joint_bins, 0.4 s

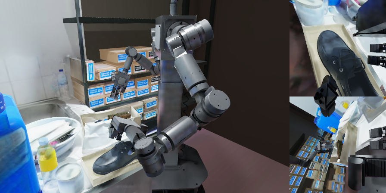R joints -99 117 -128 125 148 105 100, 358 -94 187, 18 98 0, 14 -3 99, 101, tips -60 -38 150, -91 -153 147, -68 -174 144, -6 -90 64. L joints -64 -48 -118 74 -126 -100 -47, 285 450 87, 14 11 -98, 67 -74 1, 99, tips -59 60 142, -80 168 130, -60 197 128, -11 105 32. Torso joints 123. Base. Camera 221 1185 581, -5 -94 -34, -100 5 0

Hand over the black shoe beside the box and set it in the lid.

128 128 128 128 128 128 128 215 128 128 128 128 128 128 128 128 128 128 128 128 165 133 74 194 102 135 71 201 128 128 128 128 128 128 128 128 128 128 128 128 128 128 128 128
